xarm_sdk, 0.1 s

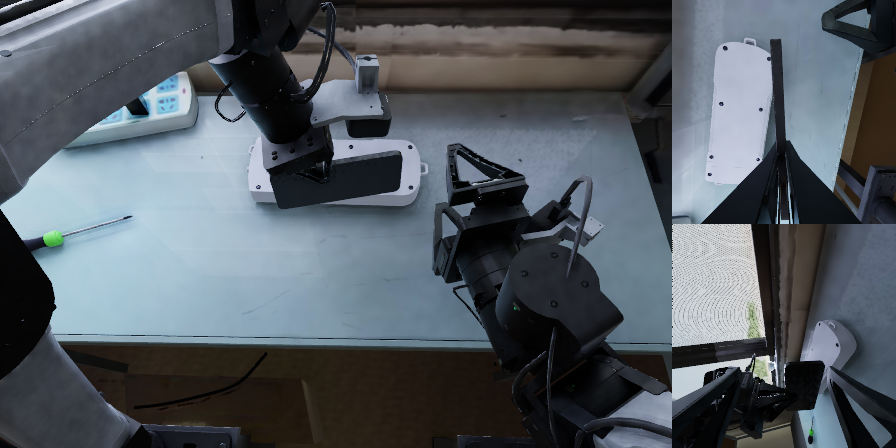R 285 -111 145, 95 24 -18, -19 -2 -98, 93. L 318 33 121, -8 -31 -95, -97 -18 15, 8. Camera 50 -12 557, 42 5 -91, 3 -100 -5
right.set_servo_cartesian([285.3, -111.4, 144.7, -100.6, 1.7, -76.1])
right.set_gripper_position(805)
left.set_servo_cartesian([318.2, 33.0, 120.8, 171.3, -16.8, -76.8])
left.set_gripper_position(69)

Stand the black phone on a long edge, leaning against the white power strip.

right.set_servo_cartesian([277.5, -144.8, 122.0, -112.6, 0.9, -74.0])
right.set_gripper_position(816)
left.set_servo_cartesian([318.0, 38.7, 106.9, 168.1, -16.3, -84.7])
left.set_gripper_position(9)
